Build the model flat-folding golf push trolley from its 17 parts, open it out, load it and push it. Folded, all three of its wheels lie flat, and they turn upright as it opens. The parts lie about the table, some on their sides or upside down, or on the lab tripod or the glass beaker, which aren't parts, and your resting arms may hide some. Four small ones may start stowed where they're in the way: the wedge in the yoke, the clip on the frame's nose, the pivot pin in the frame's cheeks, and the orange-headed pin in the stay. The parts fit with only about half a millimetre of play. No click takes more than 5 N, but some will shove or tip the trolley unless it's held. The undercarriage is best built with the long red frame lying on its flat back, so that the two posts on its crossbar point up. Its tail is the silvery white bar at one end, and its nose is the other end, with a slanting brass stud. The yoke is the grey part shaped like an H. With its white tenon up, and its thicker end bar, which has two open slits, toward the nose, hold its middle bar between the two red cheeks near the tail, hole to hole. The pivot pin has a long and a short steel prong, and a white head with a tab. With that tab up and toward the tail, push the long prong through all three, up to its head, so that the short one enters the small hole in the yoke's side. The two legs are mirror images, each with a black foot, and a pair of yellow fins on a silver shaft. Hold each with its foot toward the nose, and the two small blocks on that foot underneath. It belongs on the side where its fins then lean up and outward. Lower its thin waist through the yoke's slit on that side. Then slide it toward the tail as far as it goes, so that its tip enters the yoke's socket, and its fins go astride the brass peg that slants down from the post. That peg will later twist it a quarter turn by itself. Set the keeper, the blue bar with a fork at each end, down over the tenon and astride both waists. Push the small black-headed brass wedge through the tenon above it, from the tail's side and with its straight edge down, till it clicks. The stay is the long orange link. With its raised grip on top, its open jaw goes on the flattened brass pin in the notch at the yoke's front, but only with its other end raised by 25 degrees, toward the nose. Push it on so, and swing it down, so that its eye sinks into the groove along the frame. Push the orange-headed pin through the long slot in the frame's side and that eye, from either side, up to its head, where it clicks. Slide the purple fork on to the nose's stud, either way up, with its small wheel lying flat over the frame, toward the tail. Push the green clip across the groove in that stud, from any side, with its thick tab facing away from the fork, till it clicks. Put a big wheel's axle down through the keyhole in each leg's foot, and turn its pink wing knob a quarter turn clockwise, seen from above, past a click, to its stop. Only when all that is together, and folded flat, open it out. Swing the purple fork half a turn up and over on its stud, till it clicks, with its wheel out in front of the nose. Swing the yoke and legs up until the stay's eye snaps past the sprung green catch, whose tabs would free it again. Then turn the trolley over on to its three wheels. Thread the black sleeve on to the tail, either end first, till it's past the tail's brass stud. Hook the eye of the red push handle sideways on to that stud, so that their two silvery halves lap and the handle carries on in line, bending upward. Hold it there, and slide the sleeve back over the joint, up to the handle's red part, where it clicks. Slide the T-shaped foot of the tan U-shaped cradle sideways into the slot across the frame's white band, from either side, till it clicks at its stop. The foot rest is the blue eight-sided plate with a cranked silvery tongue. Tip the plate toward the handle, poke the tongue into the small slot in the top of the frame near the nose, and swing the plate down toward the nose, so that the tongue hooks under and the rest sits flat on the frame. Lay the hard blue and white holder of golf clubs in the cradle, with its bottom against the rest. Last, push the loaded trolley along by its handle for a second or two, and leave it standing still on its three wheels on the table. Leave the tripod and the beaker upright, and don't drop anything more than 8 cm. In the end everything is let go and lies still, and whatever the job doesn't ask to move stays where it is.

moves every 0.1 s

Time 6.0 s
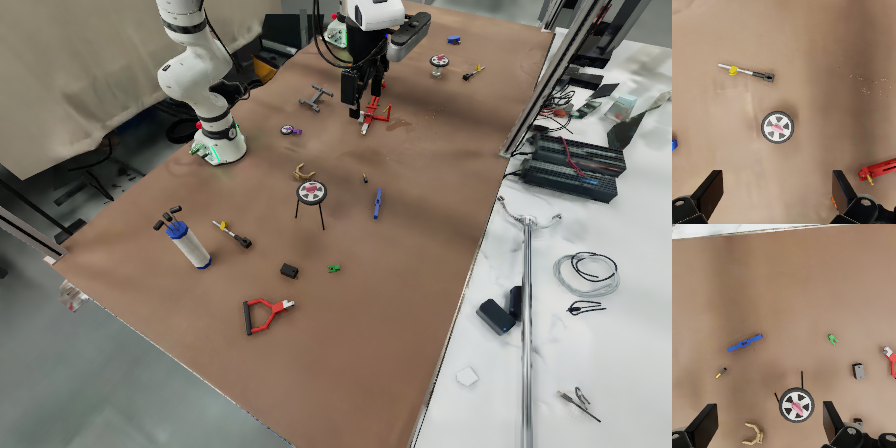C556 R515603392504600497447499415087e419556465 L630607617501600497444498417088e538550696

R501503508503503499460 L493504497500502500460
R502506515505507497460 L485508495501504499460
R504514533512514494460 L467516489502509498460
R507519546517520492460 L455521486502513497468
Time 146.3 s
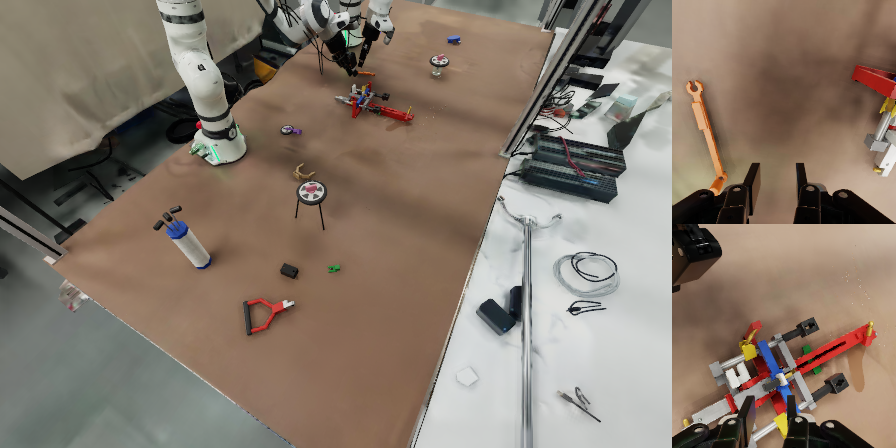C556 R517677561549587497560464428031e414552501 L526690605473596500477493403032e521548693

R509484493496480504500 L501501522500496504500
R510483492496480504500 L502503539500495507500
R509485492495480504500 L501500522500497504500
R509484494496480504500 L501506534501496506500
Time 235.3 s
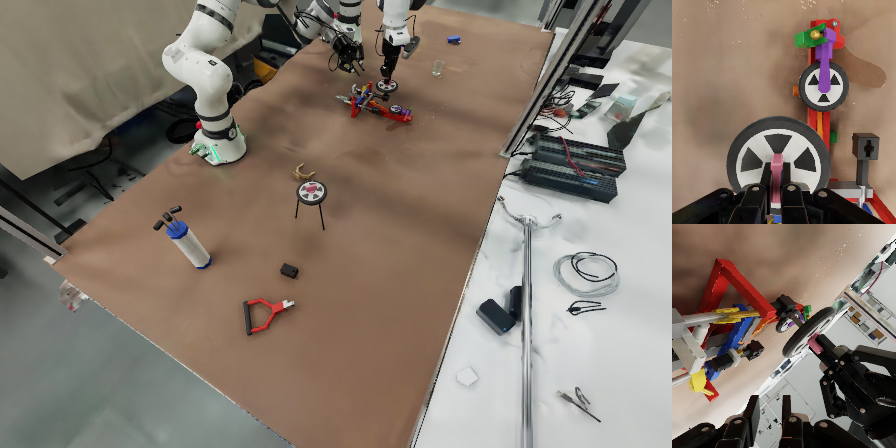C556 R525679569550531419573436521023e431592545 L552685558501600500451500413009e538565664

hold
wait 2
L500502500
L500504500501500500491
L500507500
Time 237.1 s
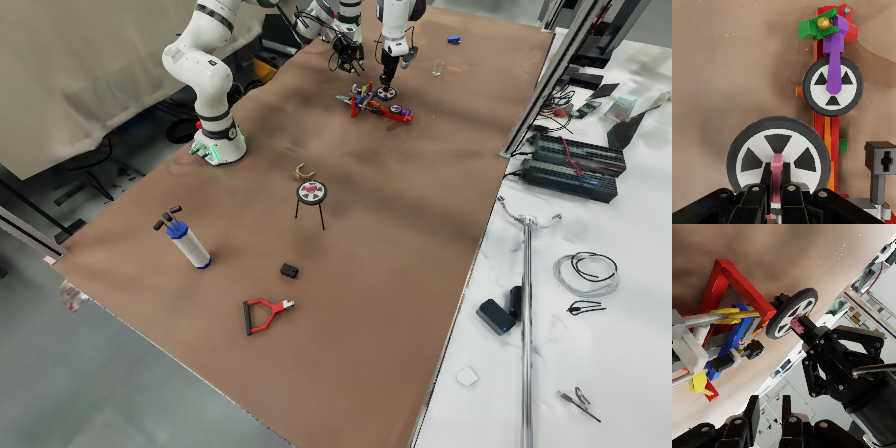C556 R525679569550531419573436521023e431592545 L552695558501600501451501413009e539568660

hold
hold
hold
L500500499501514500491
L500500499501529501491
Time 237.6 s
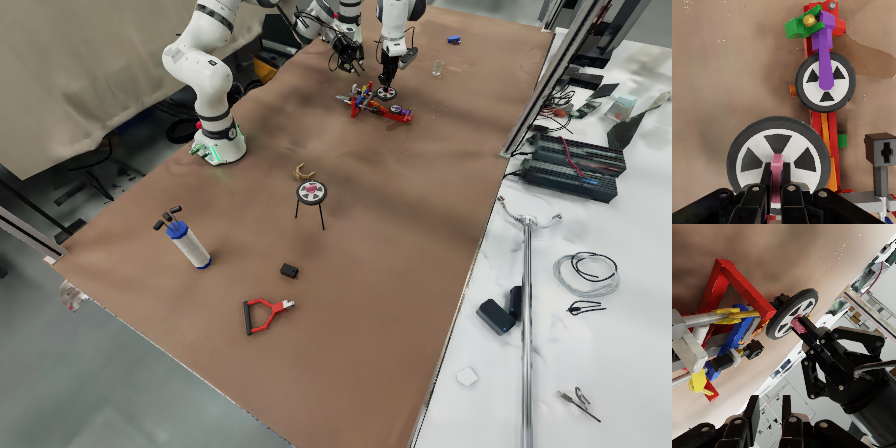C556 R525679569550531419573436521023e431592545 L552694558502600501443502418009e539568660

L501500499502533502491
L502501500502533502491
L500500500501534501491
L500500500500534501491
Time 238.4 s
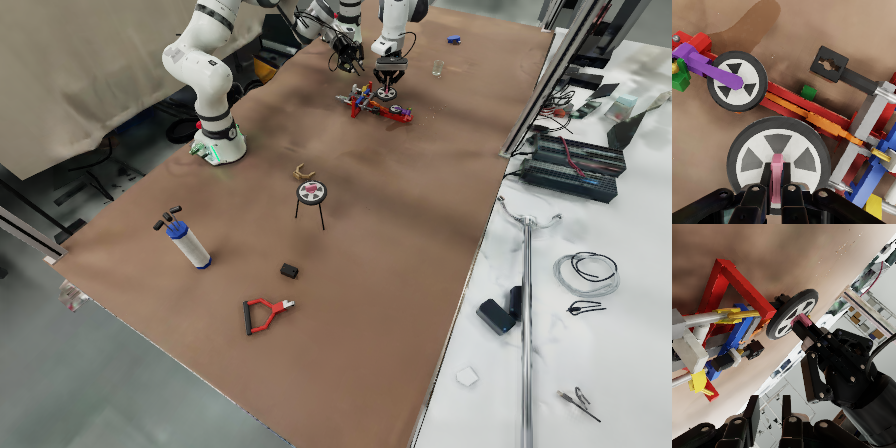C556 R525679569550531419573436521023e431592545 L552694558501600502401501511009e546571661

L500500501501525501491
L500500501501525501491
L499500500500525501491
L500501500500525502491
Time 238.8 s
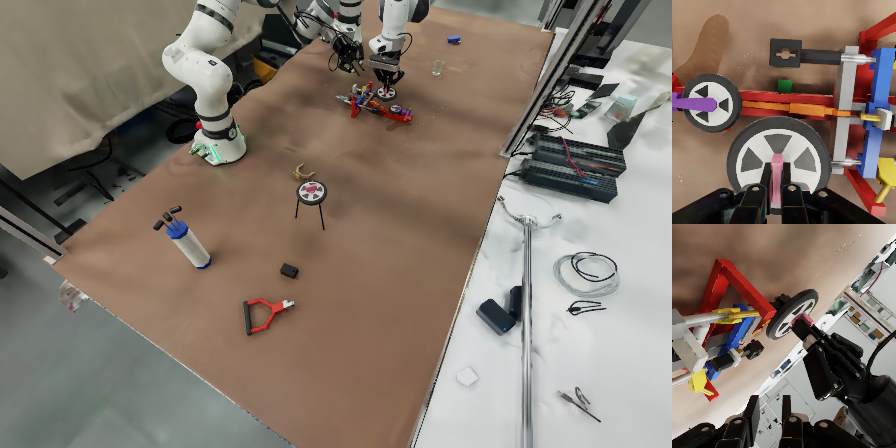C556 R525679569550531419573436521023e431592545 L552694558501600502412500547009e548571662

L500501501500514501491
L500500501500503500491
hold
hold
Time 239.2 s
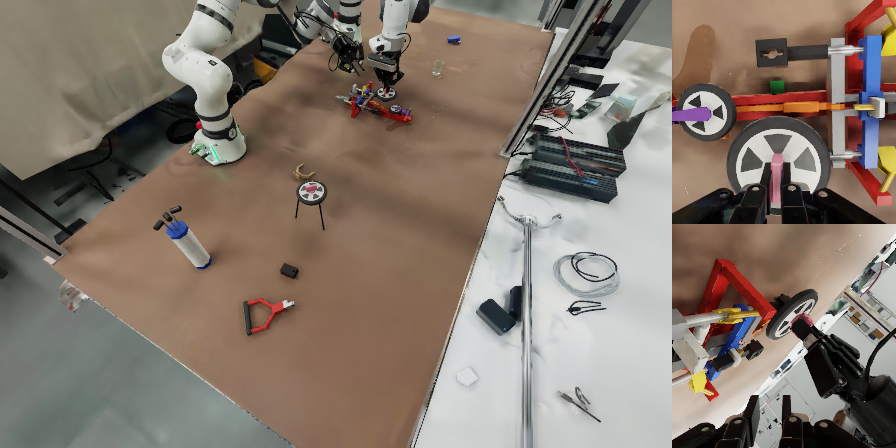C556 R525679569550531419573436521023e431592545 L552694557501600502416500554009e549572662

hold
hold
L500500501501500500514
L500500501501500500510
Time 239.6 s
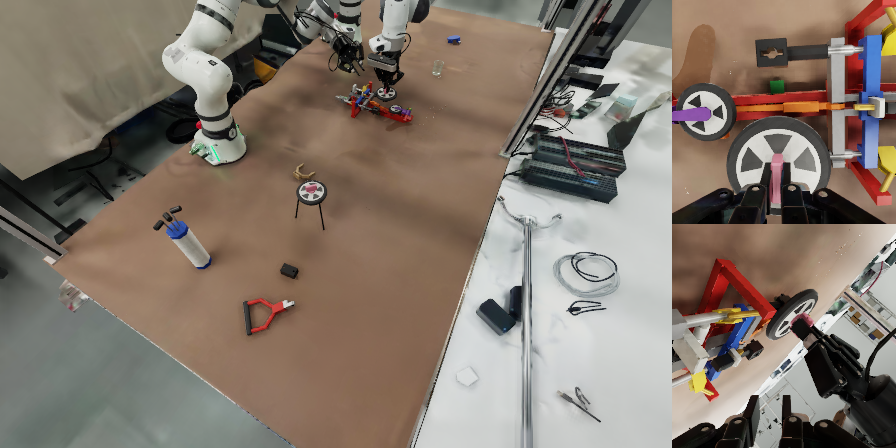C556 R525679569550531419573436521023e431592545 L552695558501600502416500554013e549572662

L500500501500500500510
L500499498
hold
hold
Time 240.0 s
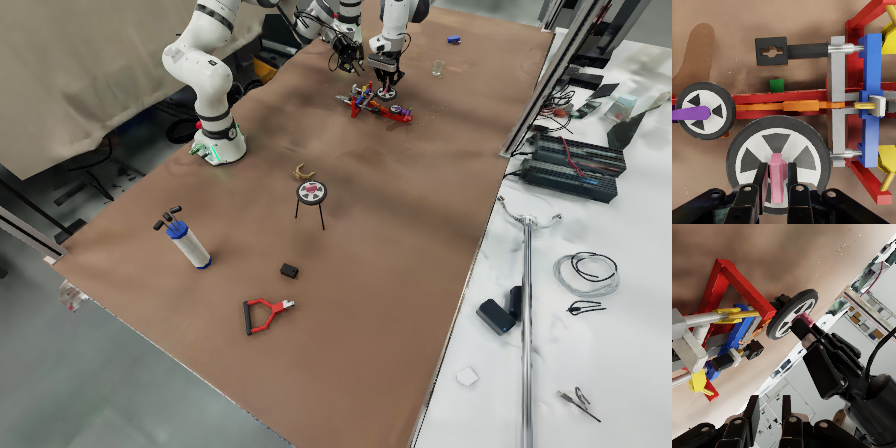C556 R525679569550531419573436521023e431592545 L552695558501600502416500554019e549571662

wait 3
R500500500500500500509 L499492500
R500500500500500500509 L499484500
R500500500500500500507 L499477500499492507500
L499477500497483513500
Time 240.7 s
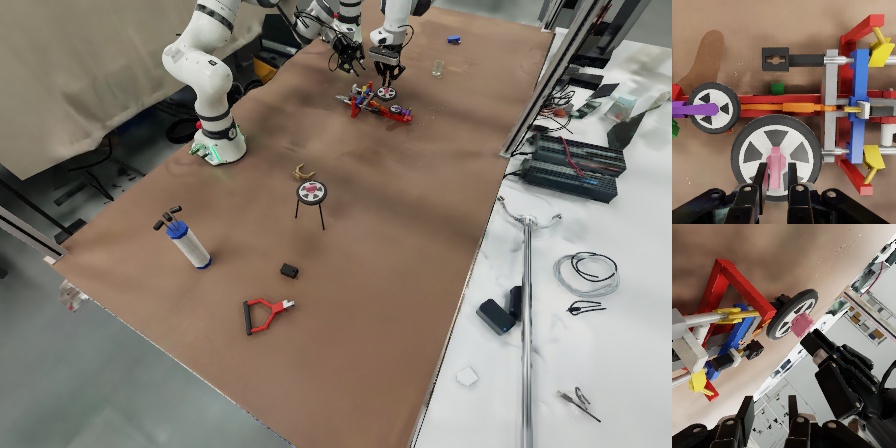C556 R525679569550531419573436521033e431592545 L552687557495600500411496546019e549569665

L503485500497475520500
L501492500498470523500
L500496498500470526500
L502496497502470526500
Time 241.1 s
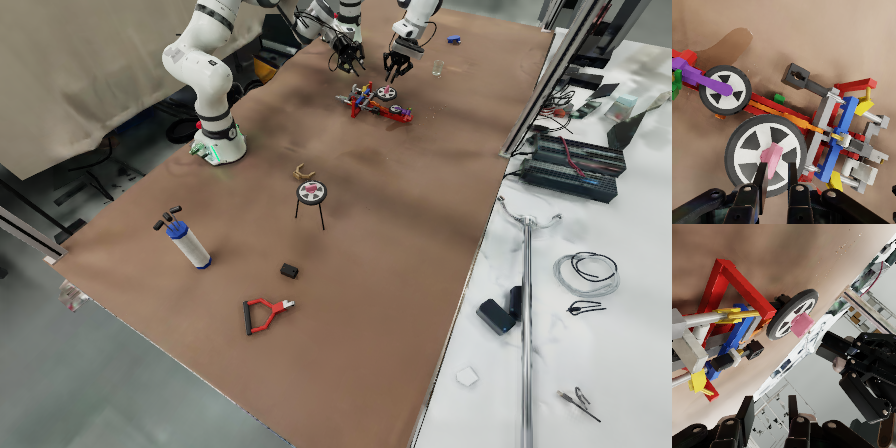C556 R525679569550531419573436521033e431591545 L553684558464593490407464504019e557570670

R503500492501502502500 L503495497505471528500
R506500484501504503500 L503495497507473528500
R512500464503508507500 L504496497510475529500
R515500452505510510500 L505497497512476529500
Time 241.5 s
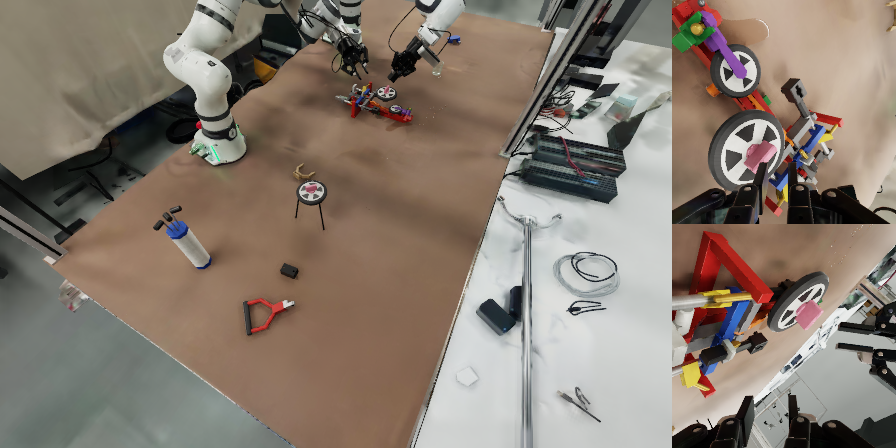C556 R528679558541535416579440513033e434589541 L555682557435573480436433463019e568578673

R515500442507511511500 L506496497514478530500
R512499441507511510500 L507497497515480531500
R506501441508511509500 L506497496516484530500
R505500442509512509500 L507498496517486529500
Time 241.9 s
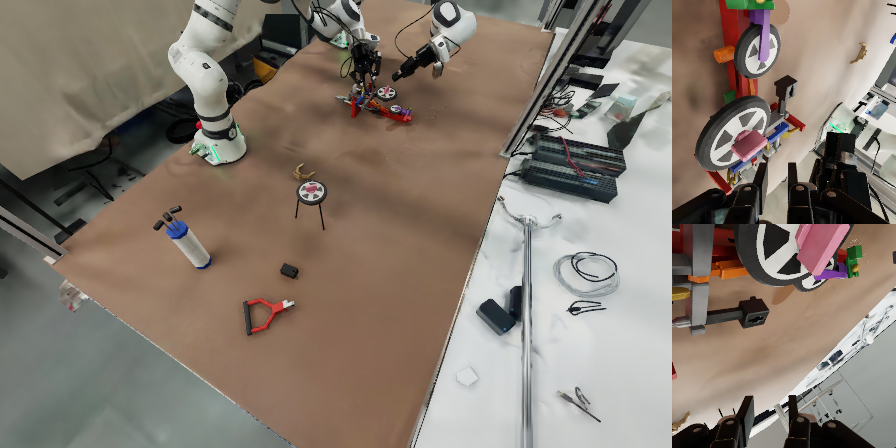C556 R533678533520549415587452493033e440581528 L558681557415544473484428433019e578590673

R503499440510512509500 L505497497513491520500
R501498440510512509500 L503498498507495512500
R497499441511512508500 L500498498504498505500
R495498442512512507500 L500500498
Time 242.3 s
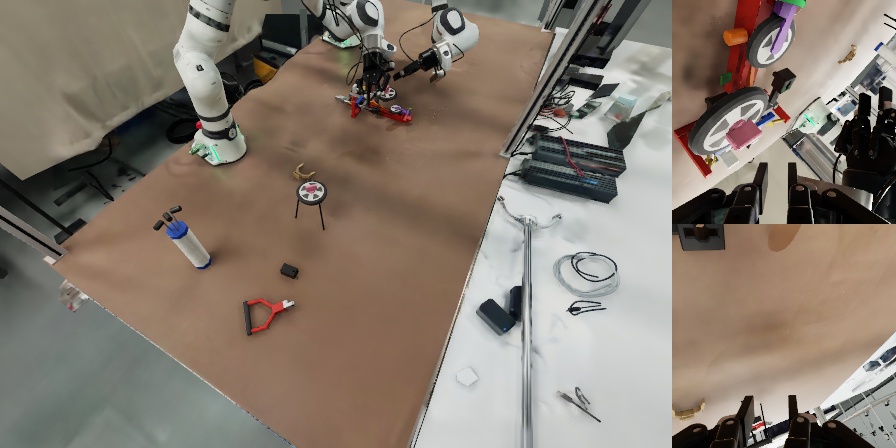C556 R533677506497562422589465469033e442573513 L559680557410533471500434425019e581596673

R491497442512512505500 L501502498
R489497442513512504500
R486496443514512503500
R485495444514512503500
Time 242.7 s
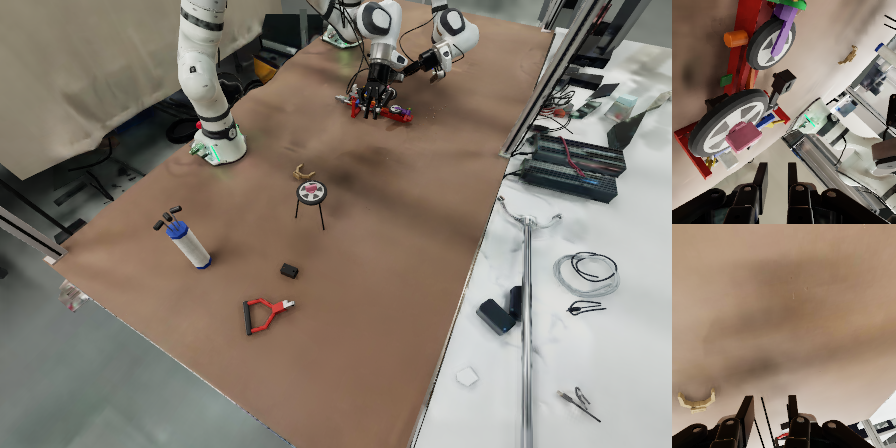C556 R527674481480575437582478448033e439566499 L559680556410533471500434425019e581596672

R481494445514512501500
R480495447514512499500
R477493447515512498500
R476492448514513497500
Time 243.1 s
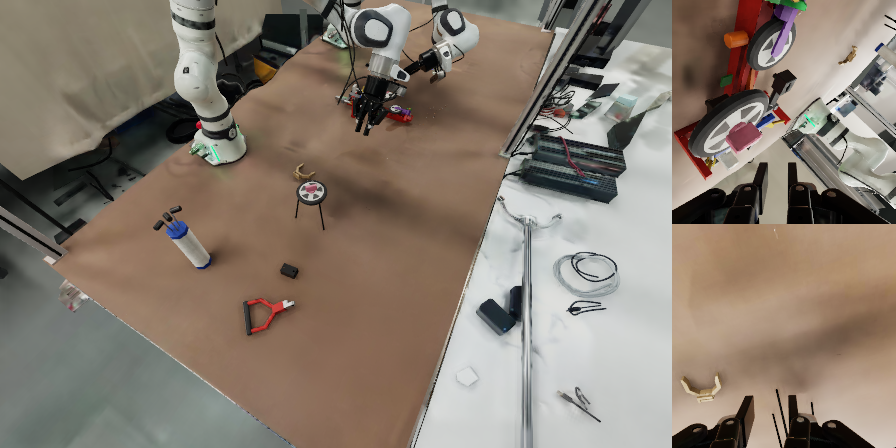C556 R518671457470586458570490429033e431559488 L559680556410533471500434425019e581596672

R475491449514513495500
R473491450513512493500
R470490452512512491500
R469489453511513491500
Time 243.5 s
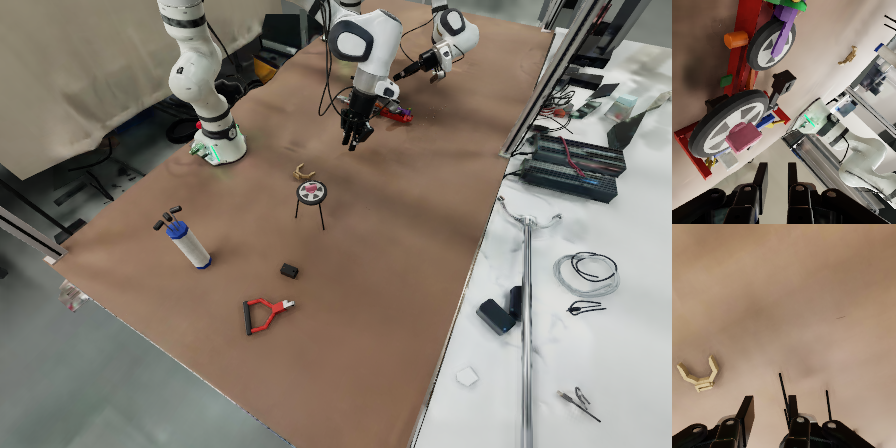C556 R506666435473594480554497416033e418553479 L559680556410533471500434425019e581596672

R467488455510513490500
R467488454509513489500
R464487457508513487500
R463487458506513487500
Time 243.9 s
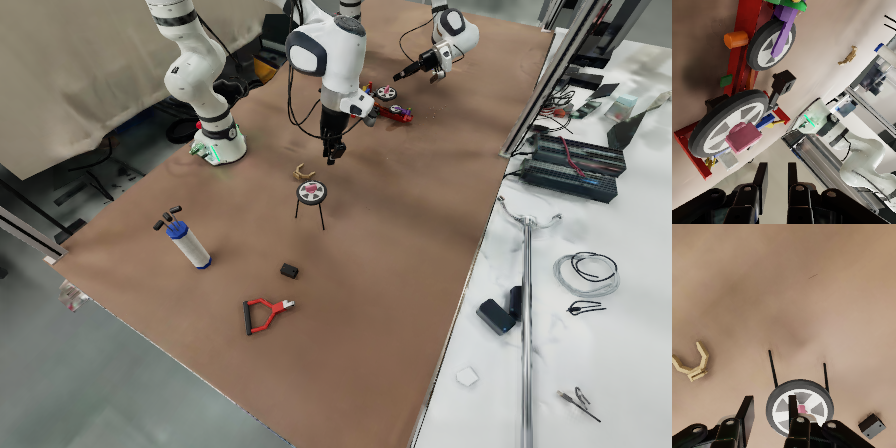C556 R492661417484599494537500407033e406549476 L559680556410533471500434425019e581596672

R463490461504512487500
R464495464503512487500
R480508481501507492500
R496518495
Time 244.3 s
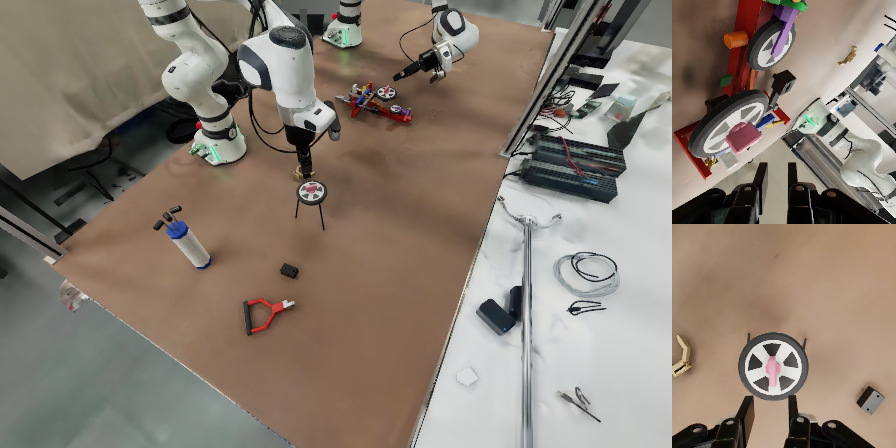C556 R478660403500600500522500402033e393548476 L559680556410533471500434425019e581596672

R508515504
R504505498
R500496498
R500497500
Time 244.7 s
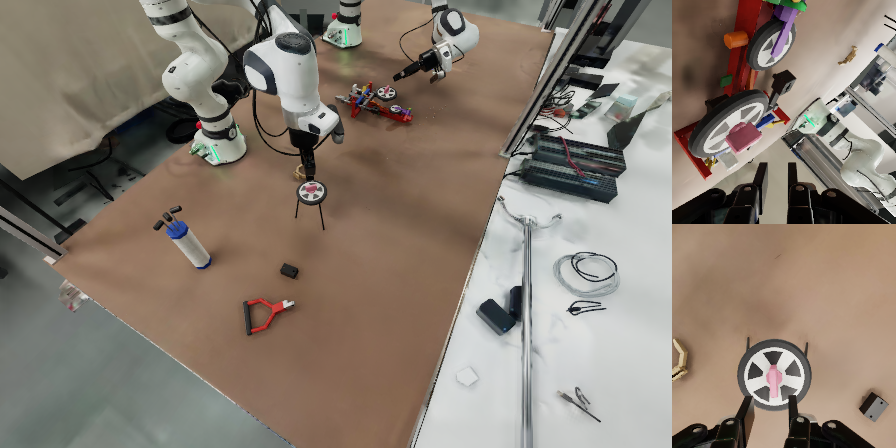C556 R479662403500600499522499402033e395548475 L559680556410533471500434425019e581596672

hold
hold
hold
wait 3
R500506500500499500500
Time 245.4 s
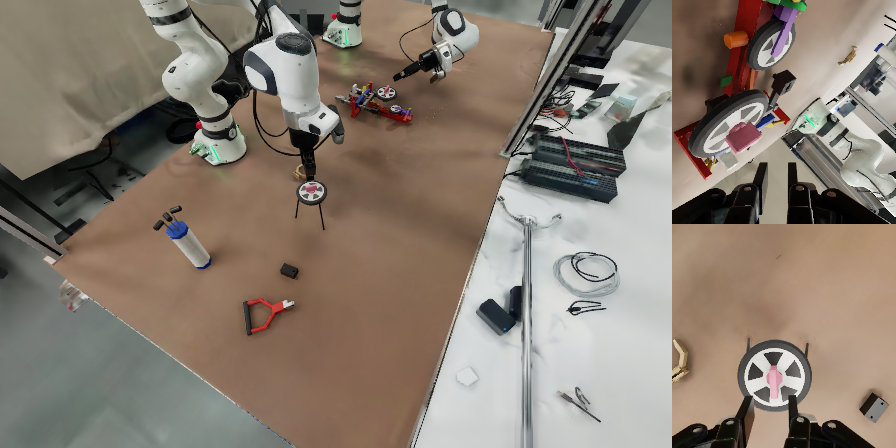C556 R479663403500600499522499403033e396548475 L559680556410533471500434425019e581596672

R500511500
R500525501501499500500
R500533501501498500500
R500531500
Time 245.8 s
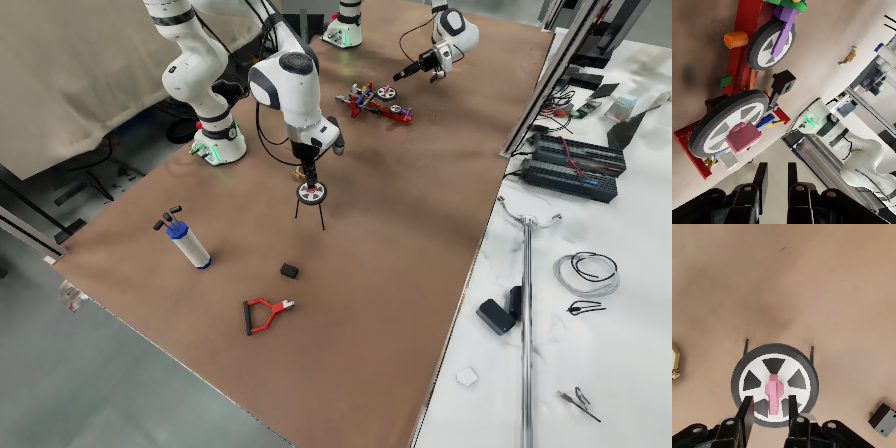C556 R479671404499600500524501403033e400549474 L559680556410533471500434425019e581596672

R501522500
R501510501
R500506501
R500503500
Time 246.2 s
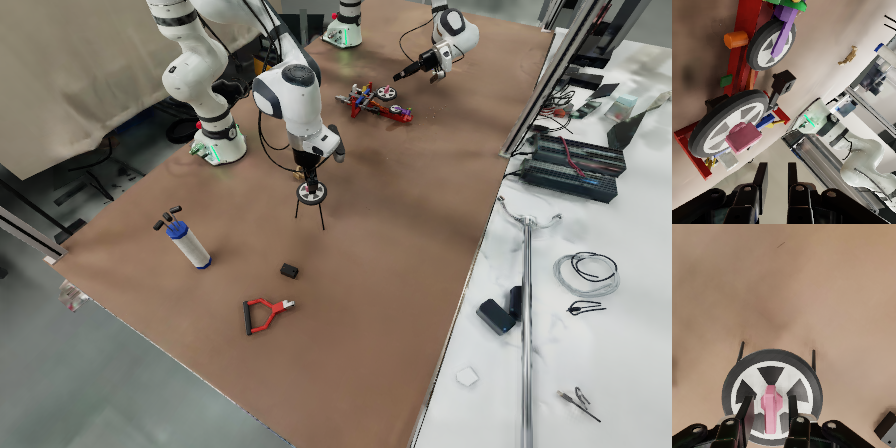C556 R479678403500600500524500403033e404550472 L559680556410533471500434425019e581596672

hold
hold
hold
R499500501500500500467
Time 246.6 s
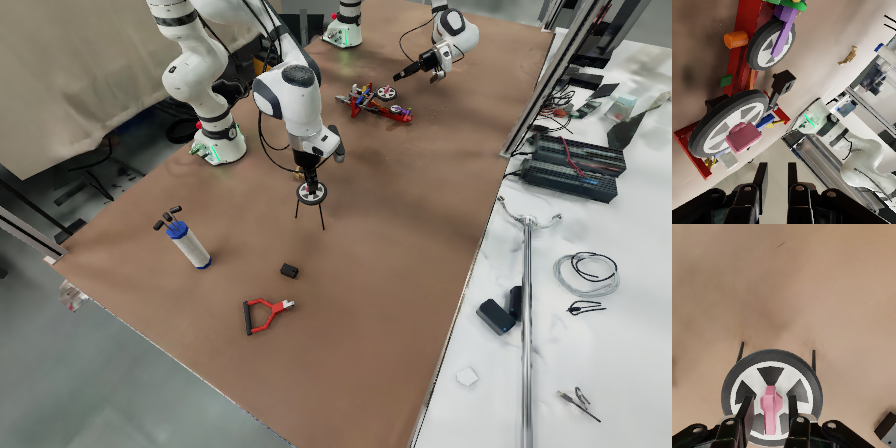C556 R479678403500600500524500403031e404550472 L559680556410533471500434425019e581596672

R499499501500500500467
R500499500500500500471
R500499500500500500481
R500500500500500500490
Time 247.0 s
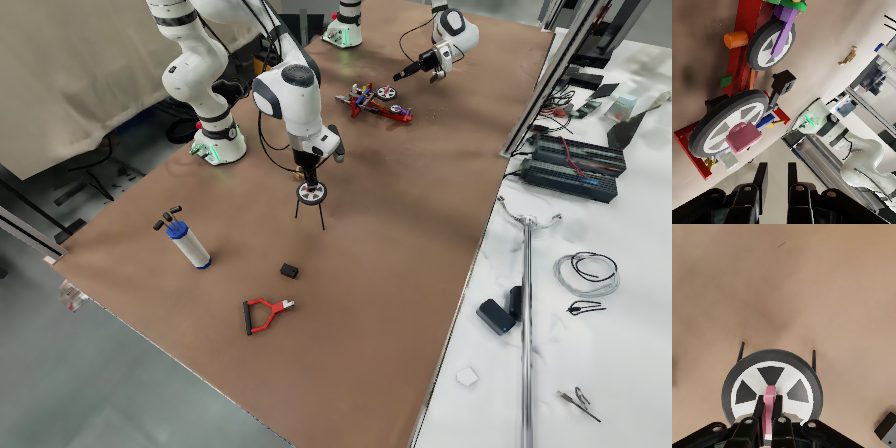C556 R479678404500600500524500403009e403550473 L559680556410533471500434425019e581596672

R500500500500500500490
R500500500500500500490
hold
R500492500
R500484500
R501465504500498501490
R501452507500496501490
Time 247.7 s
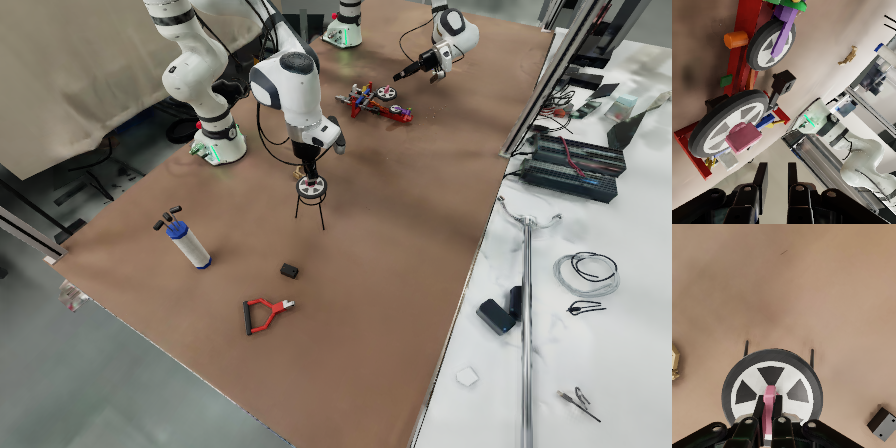C556 R480668404500600500527500404009e399549474 L559680556410533471500434425019e581596672

R511464528500486501490
R519485547500476501490
R526505557499473501490
R525504552499474500490
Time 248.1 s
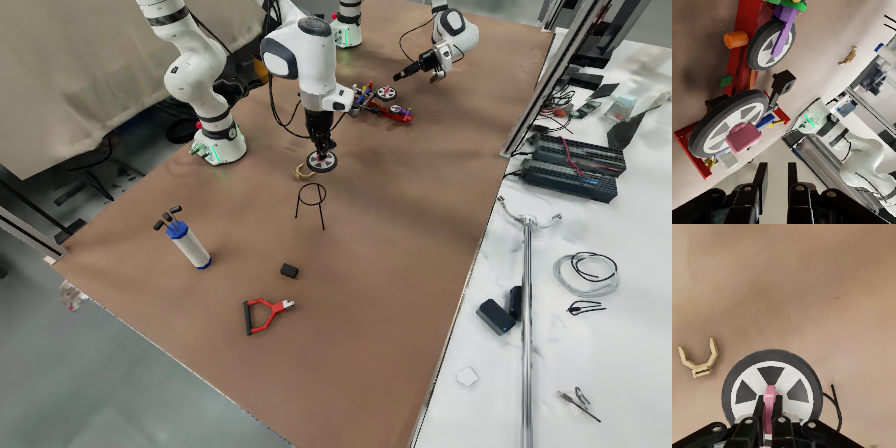C556 R488663424499600500558500419009e394548478 L559680556410533471500434425019e581596672

R522503550500475499490
R524506552500474499490
R525508553500474500490
R525508552500474500490
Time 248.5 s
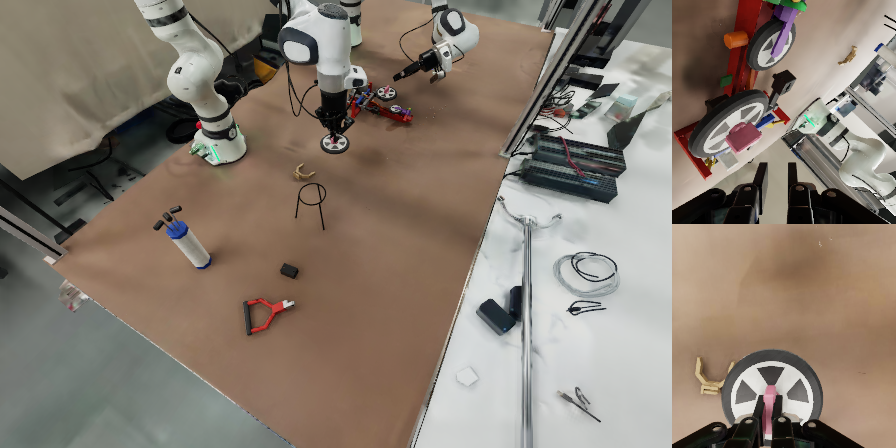C556 R498665447499600499586500449009e395548481 L559680556410533471500434425019e581596672

R526507552501474500490
R525507552501474500490
R526507552500474500490
R526507553500474500490
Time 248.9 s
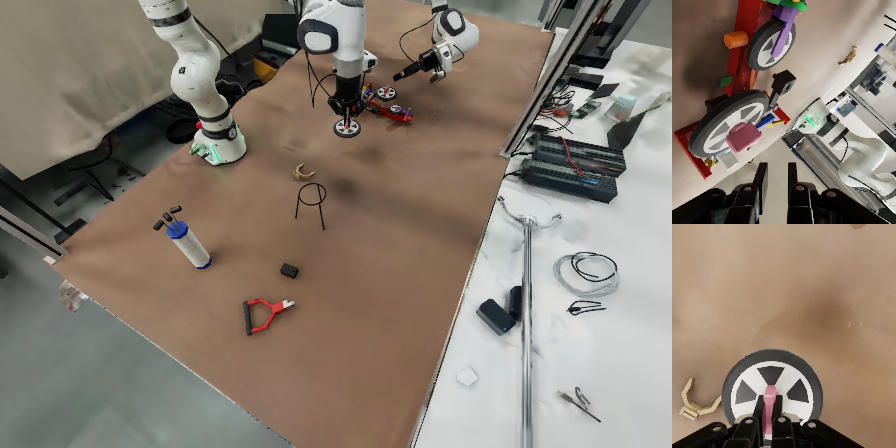C556 R509668470500600499599500487009e402548483 L559680556410533471500434425019e581596672

R526507552500474500490
R526507551500474500490
R527507552500474500490
R526507553501474501490
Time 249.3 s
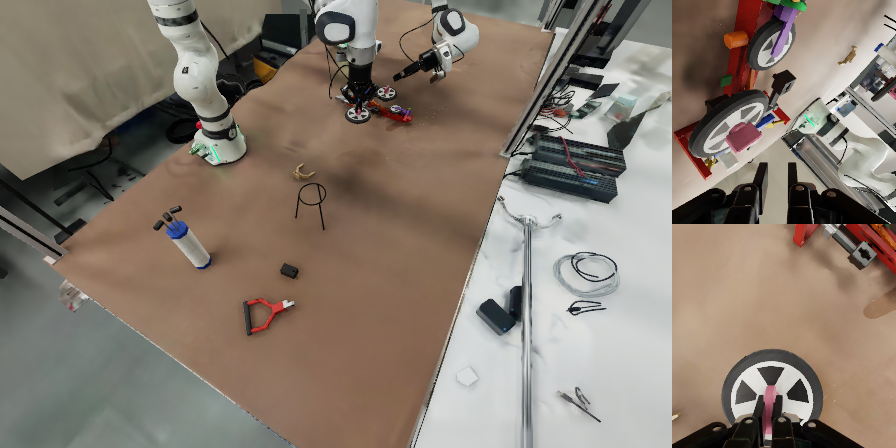C556 R519671492500600499596500528009e412551487 L559680556410533471500434425019e581596672

R527507553501474500490
R526507552500474500490
R526507553500474500490
R527508552500474501490
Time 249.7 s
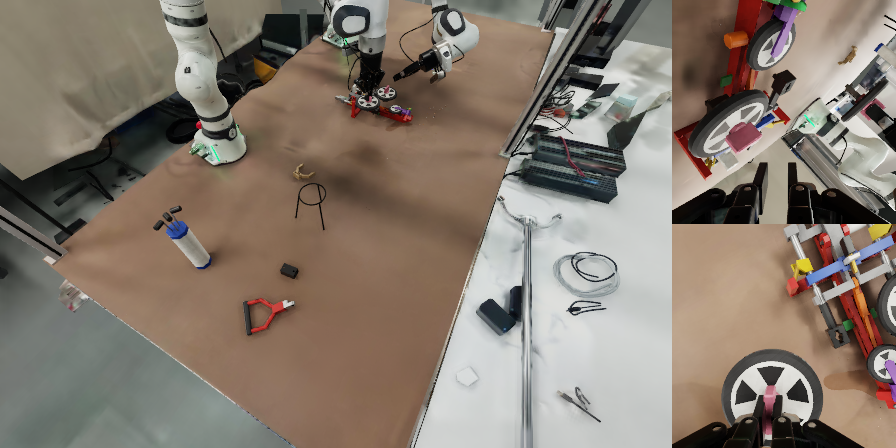C556 R530674515501600500577500564009e424555492 L559680556410533471500434425019e581596672

R526509551499474501490
R526510551499474501490
R519518538500481500490
R514525522500489500490
